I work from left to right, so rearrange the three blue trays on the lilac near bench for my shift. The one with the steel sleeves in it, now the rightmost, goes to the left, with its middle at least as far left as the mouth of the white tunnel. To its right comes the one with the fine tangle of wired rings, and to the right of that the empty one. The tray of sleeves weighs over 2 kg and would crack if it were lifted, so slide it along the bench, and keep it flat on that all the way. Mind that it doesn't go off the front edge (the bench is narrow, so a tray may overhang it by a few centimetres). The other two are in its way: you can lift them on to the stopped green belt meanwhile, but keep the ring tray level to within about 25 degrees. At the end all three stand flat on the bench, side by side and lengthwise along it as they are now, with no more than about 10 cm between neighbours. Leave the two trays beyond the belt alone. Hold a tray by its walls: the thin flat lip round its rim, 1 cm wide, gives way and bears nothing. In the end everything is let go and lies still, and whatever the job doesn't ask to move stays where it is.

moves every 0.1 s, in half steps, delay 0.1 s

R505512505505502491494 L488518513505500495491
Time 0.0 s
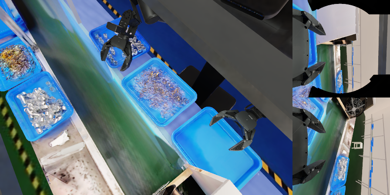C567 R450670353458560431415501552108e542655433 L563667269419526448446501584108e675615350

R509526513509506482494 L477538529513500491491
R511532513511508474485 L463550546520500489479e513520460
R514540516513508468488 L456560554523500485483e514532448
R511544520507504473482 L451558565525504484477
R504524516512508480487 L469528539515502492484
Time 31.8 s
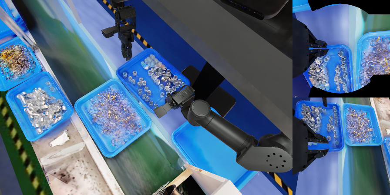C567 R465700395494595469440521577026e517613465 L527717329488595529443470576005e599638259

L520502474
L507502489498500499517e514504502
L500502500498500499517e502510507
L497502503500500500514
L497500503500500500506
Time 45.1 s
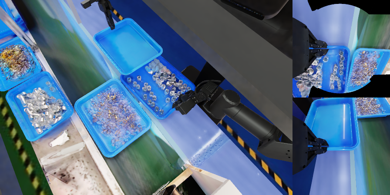C567 R439701455518594472443533575003e482578447 L536716321458591502438470573004e629645266

L541500455
L540500453498504499496
L540500453
L540500451497502497495e547460488
L542502452496504499495e546460490
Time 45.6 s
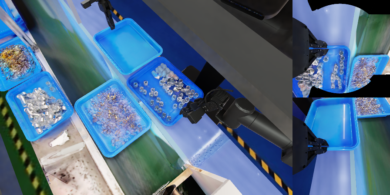C567 R439701455518594472443533575003e482578447 L546716311458591504441469575005e640634260

L542502452
L542502452
R500526500 L542502452497502497495
R500550500 L543502450
R504564499 L541502449
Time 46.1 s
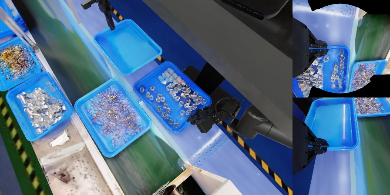C567 R439706455518594472443533575003e482582448 L555715301457590505443469576005e650623258

R500564500 L542504447
R500550500 L542504447
R500534500 L542504445
R498526501 L542504445
R498528499 L542504445
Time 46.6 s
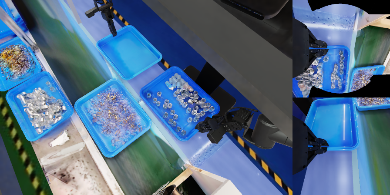C567 R439718455518594472443533575003e482593448 L565715291458590505443469576005e656611256

R499518498 L540504445
R497504497 L538502444
R494498498500498500520 L534500445
R495498496500498500520 L534500445
R495500496499500502515 L534500445
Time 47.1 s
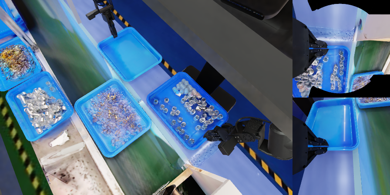C567 R439720455518594472443533575016e482596447 L574716280458591505443469576004e661601257

R498500499499500502506 L534500443
L535502441
R501500504 L537502442
L537502440
L539504440
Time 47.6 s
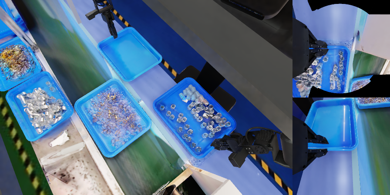C567 R439720454518594472442533575021e482596447 L582716270458590506443468576004e664593258

L539504440
L540504438
L542504437495500496496
L542502437495500496496
L500500500500500500496
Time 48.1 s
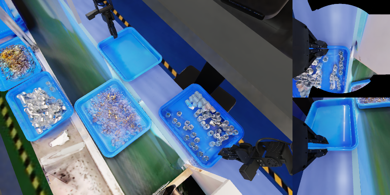C567 R439720455518594472442533575021e482596447 L589716261457590507444467576004e665588259

L500500500
L496498507
L493500509
L493498509
L493498509
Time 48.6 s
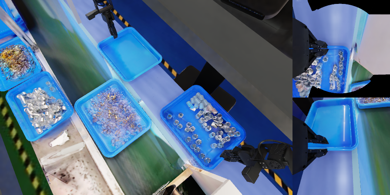C567 R439720455518594472442533575021e482596447 L590716259458590505443469576003e665587259

L497498503
L501498498
L508498488
L515498477
L522500465
L525500453
L526500445494500498496
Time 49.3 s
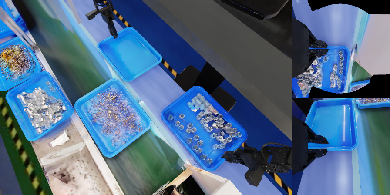C567 R439720455518594472442533575021e482596447 L593716256456590508444465575004e666586260

L524500442492500498496
L524500442493500496496
L527500441495500496496
L527500439495500496496
L527500441492500498496
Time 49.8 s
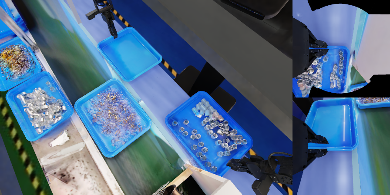C567 R439720455518594472442533575021e482596447 L597716247457590508444466576004e666585260

L526500443492500498496
L528502443495498496496
L529502441495498496496
L528502443494498498496
L529502446
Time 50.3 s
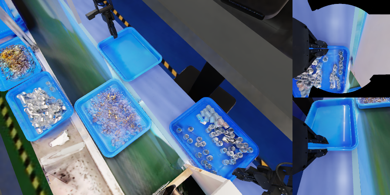C567 R439720455518594472442533575021e482596447 L602716238457590506444468576004e665585260

L500500500500500500496
L500500500500500500496
L498496506
hold
L499500504
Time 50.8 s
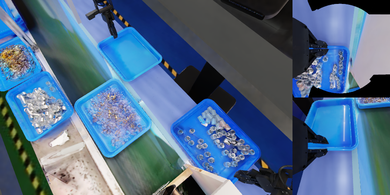C567 R439720455518594472442533575021e482596447 L602715237456590507444467576004e666585260

L499500504
L502500499502500501514
L506500493
L511502484498500499500
L516502473495500496494
L517502469497498497491
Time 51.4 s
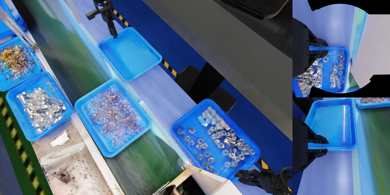C567 R439720455518594472442533575021e482596447 L604715236456589508445466576014e665585260

L520504464495498496494
L530506450491498495500
L533504449491498495500
L528502452493498496500
L527502456495498496500
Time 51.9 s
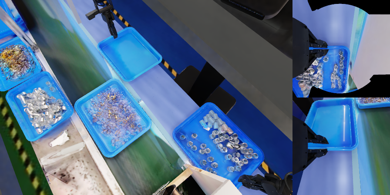C567 R439720455518594472442533575021e482596447 L607716230456590508445466576007e665586259

L525502455495498496500
L527502454493498496500
L528500452493498496500
L525500453493498496500
L525500453493498496500
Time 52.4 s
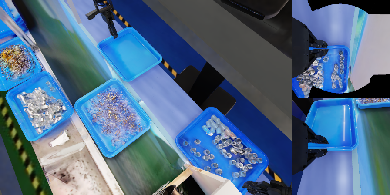C567 R439720455518594472442533575021e482596447 L612716224457590507444467576007e665588259

L525500453495498496500
L527500454495498496500
L527500454495500496500
L527500454495500496500
L525500453495498496500
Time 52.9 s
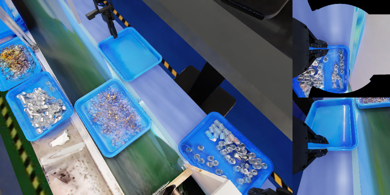C567 R439720455518594472442533575021e482596447 L616716217457590508444467576007e664590258

L525500455493498496500
L524500459493498496500
L516500473495498496514
L508500486496498499514
L505498491496500499511
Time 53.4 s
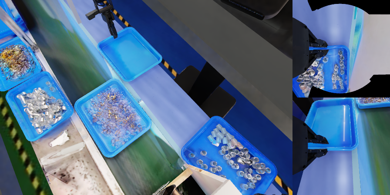C567 R439720455518594472442533575021e482596447 L619716212458590505443469576017e663591258

L504500495
L504500495
L501500496
L501500496
L501500496
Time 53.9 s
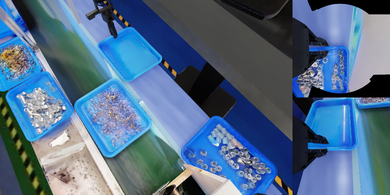C567 R439720455518594472442533575021e482596447 L619716212458591505443469576021e663591258

L501500496
hold
hold
R494472507 L507472491
R490446514 L512444485
R482434505 L499428496
